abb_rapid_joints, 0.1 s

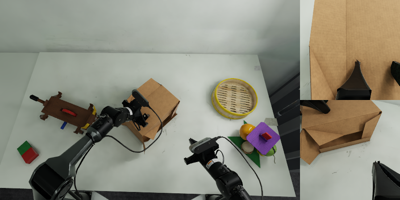R joints 26 49 -24 6 16 -7, 236 -179 167, 72 37 -59, 46 -89 0, 0. L joints -32 98 -77 -12 38 23, 370 30 157, 40 -42 -82, -74 -68 -1, 54. Camera 62 -21 943, 42 2 -91, 2 -100 -2
T_ROB_R: MoveAbsJ [25.8,49.0,-23.6,5.9,15.8,-6.7], vmax, fine, tool0;
T_ROB_R: g_MoveTo 0.0;
T_ROB_L: MoveAbsJ [-32.0,97.9,-76.8,-12.2,38.2,22.7], vmax, fine, tool0;
T_ROB_L: g_MoveTo 53.7;

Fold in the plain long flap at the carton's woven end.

T_ROB_R: MoveAbsJ [27.9,49.7,-21.0,13.3,10.7,-14.4], vmax, fine, tool0;
T_ROB_L: MoveAbsJ [-32.1,98.6,-76.0,-12.0,39.2,22.3], vmax, fine, tool0;
T_ROB_L: g_MoveTo 53.8;
